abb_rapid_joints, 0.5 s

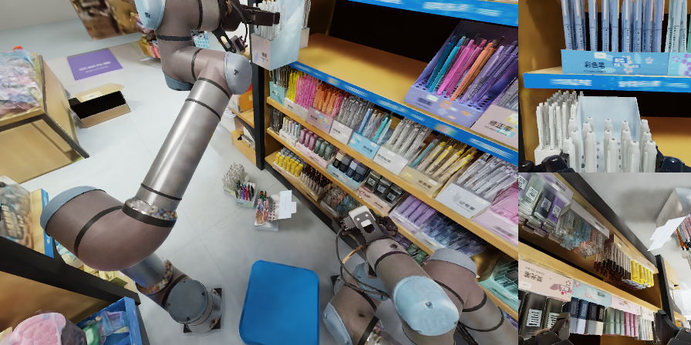R joints 127 -164 136 -113 -128 24, 150 -230 423, 86 -12 -50, 11 99 -5, 88. L joints 57 -87 58 -139 -113 185, 545 -14 833, 54 -82 -20, -84 -55 1, 73. Camera -129 68 966, 65 -4 -76, -9 -100 -3
T_ROB_R: MoveAbsJ [127.1,-163.8,136.0,-112.8,-127.9,24.5], vmax, fine, tool0;
T_ROB_R: g_MoveTo 87.6;
T_ROB_L: MoveAbsJ [56.7,-86.5,58.1,-139.4,-113.4,185.2], vmax, fine, tool0;
T_ROB_L: g_MoveTo 73.3;

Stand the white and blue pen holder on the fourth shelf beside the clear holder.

T_ROB_L: MoveAbsJ [54.7,-82.6,53.6,-139.3,-111.3,185.1], vmax, fine, tool0;
T_ROB_L: g_MoveTo 33.3;
